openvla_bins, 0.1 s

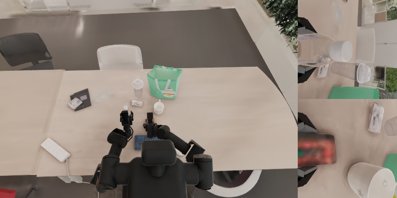R 10 215 1491, -2 -7 100, 100 -4 2, 71. L -176 110 1404, -11 -55 83, 99 -10 6, 58. Camera 1414, 1 -51 -86

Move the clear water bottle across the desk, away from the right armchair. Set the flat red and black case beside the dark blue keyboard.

129 128 128 128 128 128 72 128 130 131 128 128 128 42
